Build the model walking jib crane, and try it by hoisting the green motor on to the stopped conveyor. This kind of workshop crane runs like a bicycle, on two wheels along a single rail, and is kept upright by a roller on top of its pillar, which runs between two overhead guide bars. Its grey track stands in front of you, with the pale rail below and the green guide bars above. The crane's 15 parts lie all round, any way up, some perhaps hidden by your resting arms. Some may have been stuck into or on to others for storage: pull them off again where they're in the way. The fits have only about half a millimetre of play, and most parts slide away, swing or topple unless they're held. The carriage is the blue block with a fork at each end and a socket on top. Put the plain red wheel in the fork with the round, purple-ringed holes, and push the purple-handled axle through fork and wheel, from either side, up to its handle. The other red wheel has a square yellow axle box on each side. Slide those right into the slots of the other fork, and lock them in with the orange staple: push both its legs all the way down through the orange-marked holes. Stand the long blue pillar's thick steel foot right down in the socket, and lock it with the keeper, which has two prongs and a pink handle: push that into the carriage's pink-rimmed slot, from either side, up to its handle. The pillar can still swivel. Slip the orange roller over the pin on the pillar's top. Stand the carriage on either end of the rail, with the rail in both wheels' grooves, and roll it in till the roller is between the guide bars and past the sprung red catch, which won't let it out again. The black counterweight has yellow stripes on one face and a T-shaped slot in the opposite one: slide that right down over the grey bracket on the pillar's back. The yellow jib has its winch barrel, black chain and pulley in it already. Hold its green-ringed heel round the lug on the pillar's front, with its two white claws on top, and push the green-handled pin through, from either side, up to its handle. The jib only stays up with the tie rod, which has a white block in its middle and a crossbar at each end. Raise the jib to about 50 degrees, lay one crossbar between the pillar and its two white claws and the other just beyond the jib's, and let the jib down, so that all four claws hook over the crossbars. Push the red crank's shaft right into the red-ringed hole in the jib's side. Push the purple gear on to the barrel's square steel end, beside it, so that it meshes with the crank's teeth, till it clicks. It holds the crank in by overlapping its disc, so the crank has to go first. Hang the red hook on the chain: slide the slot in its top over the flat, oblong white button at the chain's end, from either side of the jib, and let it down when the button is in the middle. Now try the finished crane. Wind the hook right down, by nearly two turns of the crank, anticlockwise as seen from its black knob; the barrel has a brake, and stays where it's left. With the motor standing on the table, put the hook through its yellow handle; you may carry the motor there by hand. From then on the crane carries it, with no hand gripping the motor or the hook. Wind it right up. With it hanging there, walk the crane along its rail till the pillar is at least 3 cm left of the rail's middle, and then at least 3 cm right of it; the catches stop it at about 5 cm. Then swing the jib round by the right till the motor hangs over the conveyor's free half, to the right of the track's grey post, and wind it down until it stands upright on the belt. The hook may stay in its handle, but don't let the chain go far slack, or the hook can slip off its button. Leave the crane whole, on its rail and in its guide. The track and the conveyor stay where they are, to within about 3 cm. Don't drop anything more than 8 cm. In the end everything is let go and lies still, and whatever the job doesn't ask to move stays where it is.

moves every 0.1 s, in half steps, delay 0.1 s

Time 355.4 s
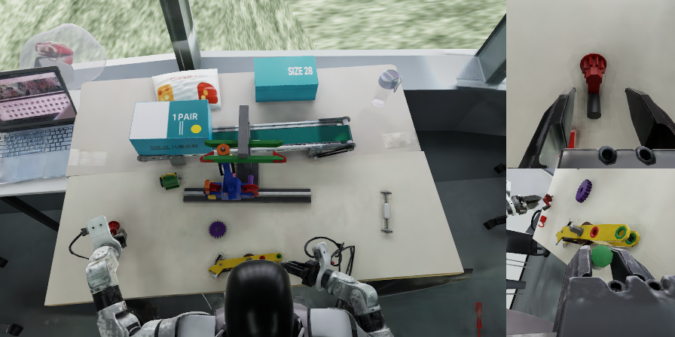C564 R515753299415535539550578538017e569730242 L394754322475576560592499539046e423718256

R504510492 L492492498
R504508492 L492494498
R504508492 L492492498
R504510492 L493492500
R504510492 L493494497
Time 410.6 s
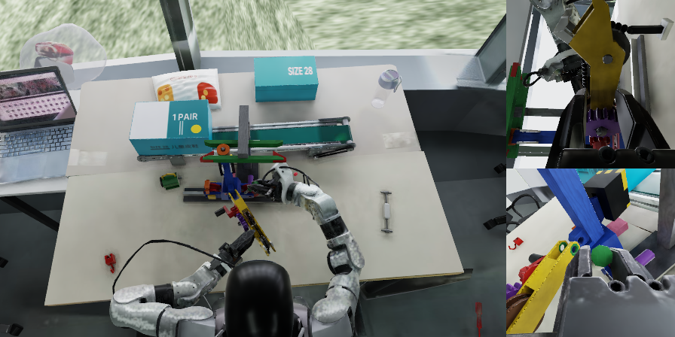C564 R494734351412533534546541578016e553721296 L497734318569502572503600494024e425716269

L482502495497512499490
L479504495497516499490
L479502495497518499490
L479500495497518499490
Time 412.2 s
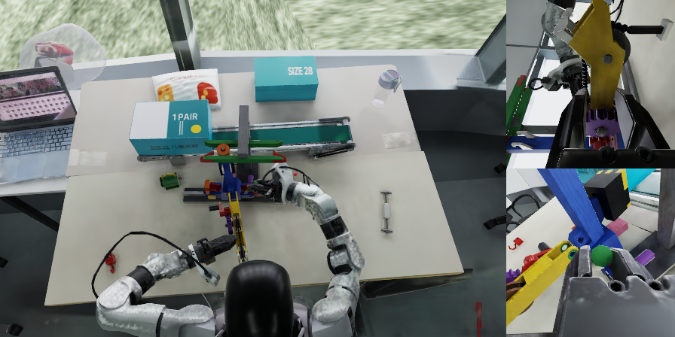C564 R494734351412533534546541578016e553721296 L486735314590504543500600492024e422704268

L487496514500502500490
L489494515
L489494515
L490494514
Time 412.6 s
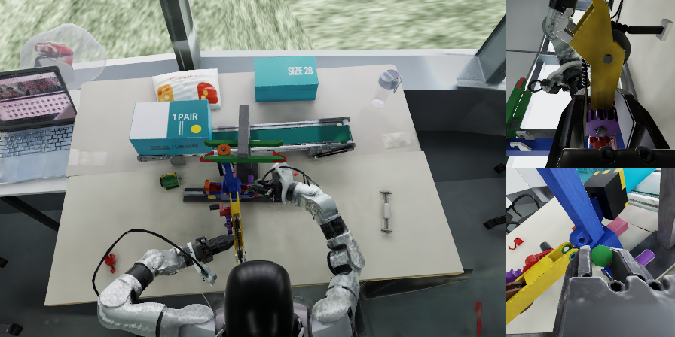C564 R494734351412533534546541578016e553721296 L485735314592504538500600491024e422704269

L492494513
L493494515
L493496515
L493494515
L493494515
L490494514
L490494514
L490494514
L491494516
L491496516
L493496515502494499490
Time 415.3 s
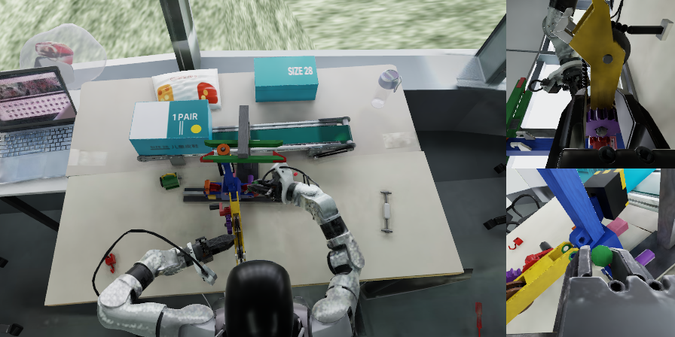C564 R494734351412533534546541578016e553721296 L485735314592503540500600492024e422704268

L512496499501488497490
L518496505499482498490
L518496509499478498490
L516496509497480499490
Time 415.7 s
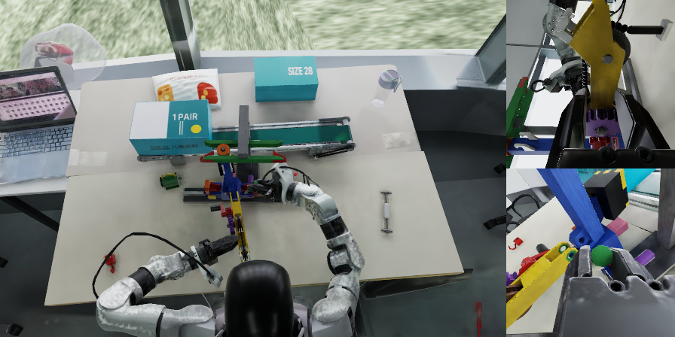C564 R494734351412533534546541578016e553721296 L488735314589502546501600493024e422704267

L513500508497482499490
L512500506497484499490
L513502505497484499490
L517500503497484499490
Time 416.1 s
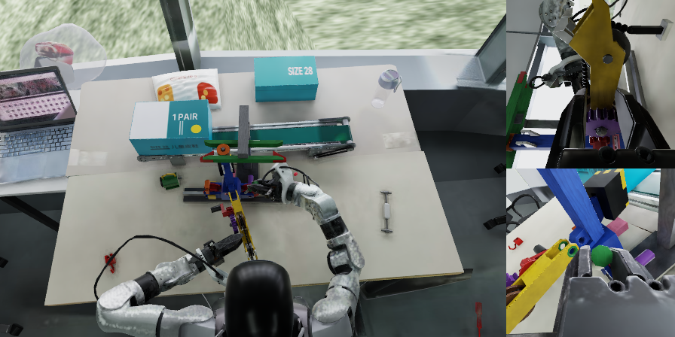C564 R494734351412533534546541578016e553721296 L490734315584502554501600494024e422705267

L511500502497490499490
L506500501
hold
hold
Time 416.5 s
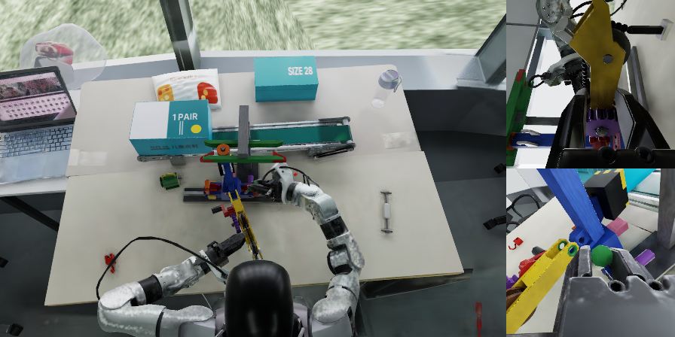C564 R494734351412533534546541578016e553721296 L492734316581502559501600494024e422706267

hold
hold
hold
hold
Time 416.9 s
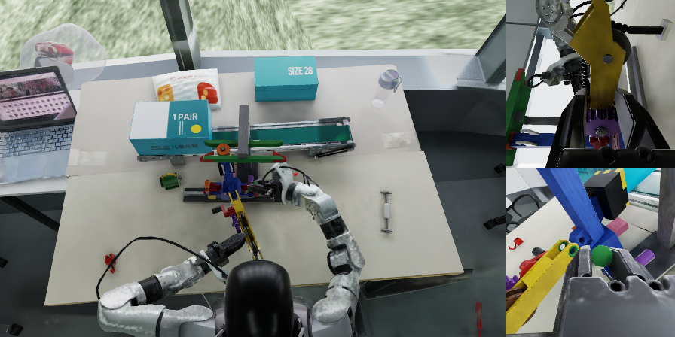C564 R494734351412533534546541578016e553721296 L492734315581503559502600493024e422706267

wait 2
L499500503
L498502504
L498502504
L495504503
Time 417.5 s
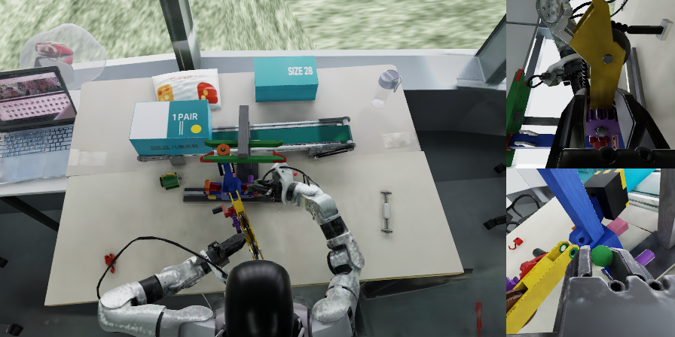C564 R494734351412533534546541578016e553721296 L492734315581503559502600492024e422707267

L494502502
L492500503
L494500502
L492502503
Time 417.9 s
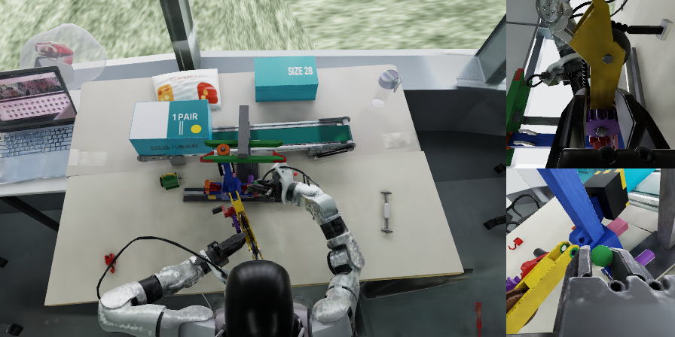C564 R494734351412533534546541578016e553721296 L492735315581503558503600492024e422707267

L491502504
L486502505500504500490
L483502504500506500490
L480500506500510500490
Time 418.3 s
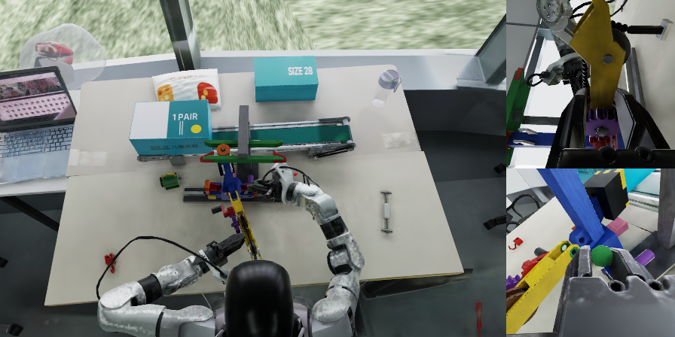C564 R494734351412533534546541578016e553721296 L491735315582502557503600492024e422706267

L485500506
L489500505
L493500505
L495498506
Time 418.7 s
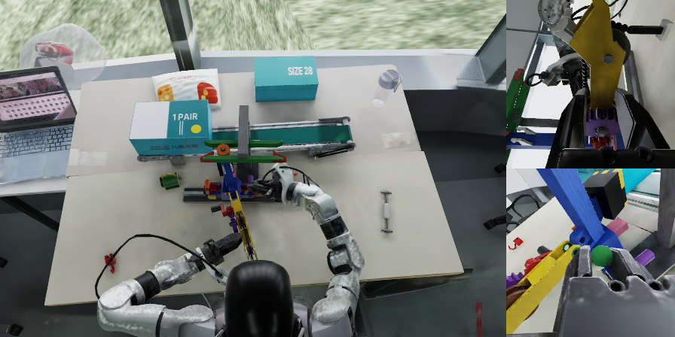C564 R494734351412533534546541578016e553721296 L490735316585502553503600491024e422706267

L495498506
L495498506
L493498505
L495498506
L495498506
L495498506
L495498506
L495498506
L495498503
L497498502
hold
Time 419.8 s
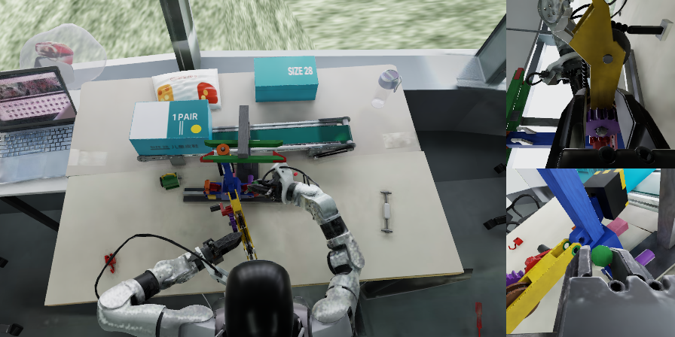C564 R494734351412533534546541578016e553721296 L489735316584502554502600492024e422705267

hold
hold
L496500501501502502490
L492498503
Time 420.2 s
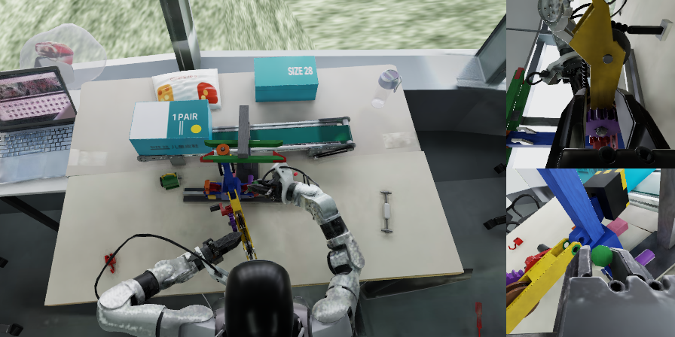C564 R494734351412533534546541578016e553721296 L489735316584502554502600492024e422705267

L490500502501506502490
L490500502501506502490
L491500504501506502490
L493502505
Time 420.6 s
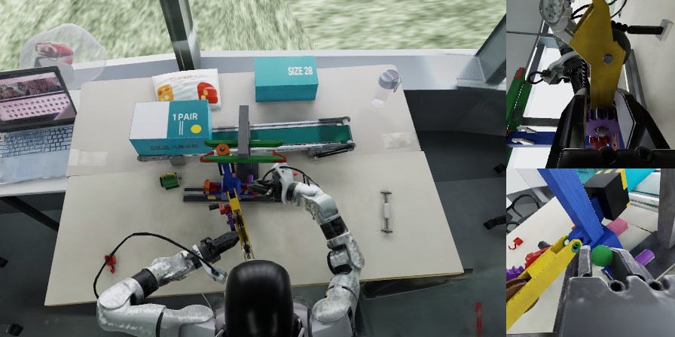C564 R494734351412533534546541578016e553721296 L488735316586503551502600492024e422705267

L496502508
L497502509
L497500509
L497500509500502500490
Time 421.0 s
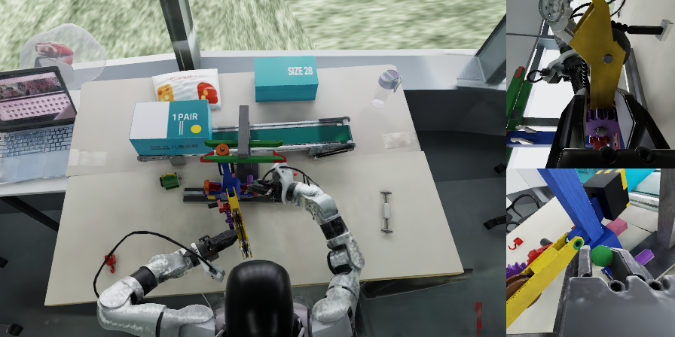C564 R494734351412533534546541578016e553721296 L487735318586503550501600492024e422705268

L495500511
L496500512
L498500508
L499500506
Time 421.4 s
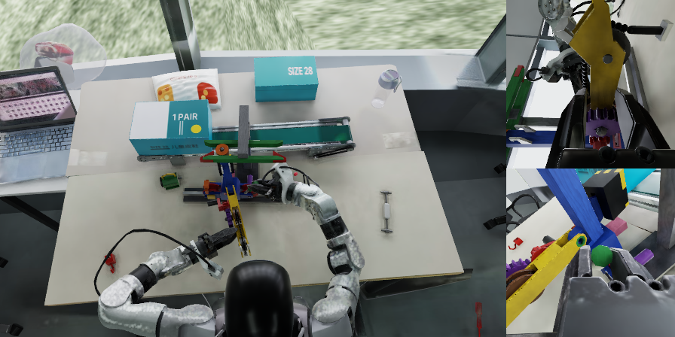C564 R494734351412533534546541578016e553721296 L486735319587503549501600492024e422705269

hold
hold
L497500502500502500490
L492500503
L490500502500504500490
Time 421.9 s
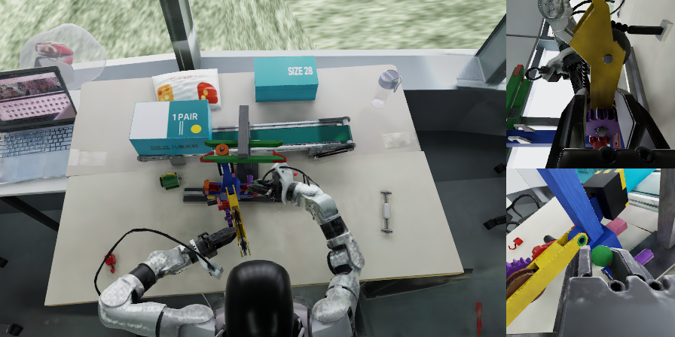C564 R494734351412533534546541578016e553721296 L486735319587503549501600492024e422705269

L490500502
L492500503
L496500501
hold
